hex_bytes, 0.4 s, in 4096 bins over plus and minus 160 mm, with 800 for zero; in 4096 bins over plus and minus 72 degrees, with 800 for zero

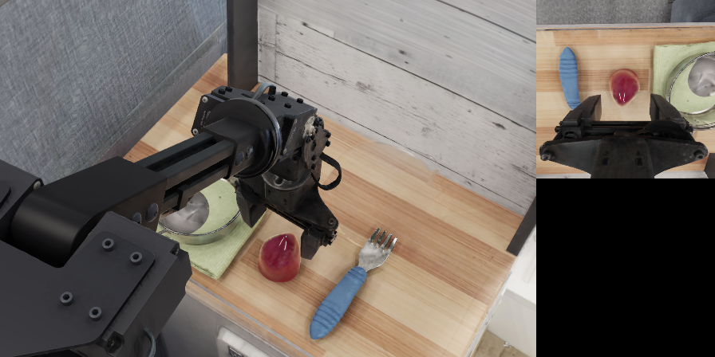R 13 553 330, 1 100 3, -82 -1 57, 51. Camera 612, 0 82 57, 100 0 0

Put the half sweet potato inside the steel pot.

8227FC96A801802800009
